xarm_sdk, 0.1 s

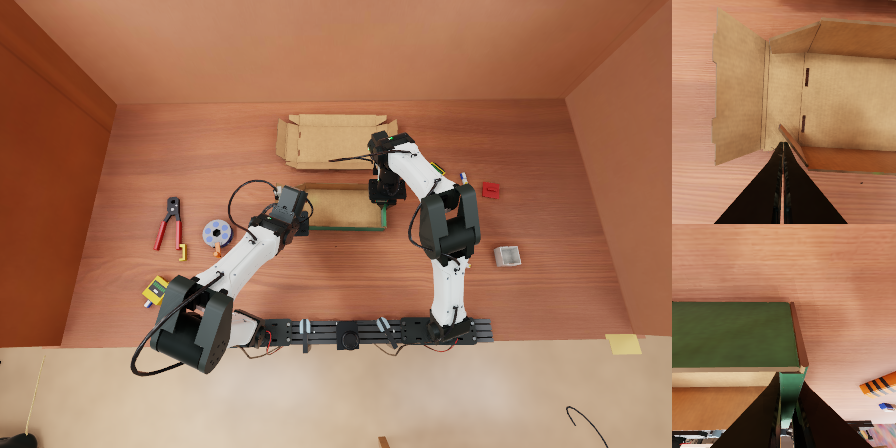R 359 -121 30, -23 -1 -97, -3 -100 2, 8. L 306 147 52, 40 -1 -92, 1 -100 1, 0. Camera 39 25 878, 30 0 -95, -1 -100 0
right.set_servo_cartesian([358.9, -120.6, 30.0, 179.0, 13.4, -2.0])
right.set_gripper_position(74)
left.set_servo_cartesian([305.6, 147.1, 51.8, 179.1, -23.7, 1.1])
left.set_gripper_position(0)

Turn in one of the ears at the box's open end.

right.set_servo_cartesian([350.5, -116.6, 21.1, 180.1, 15.9, 0.8])
right.set_gripper_position(0)
left.set_servo_cartesian([337.8, 145.8, 49.5, 179.3, -23.1, 0.1])
left.set_gripper_position(5)
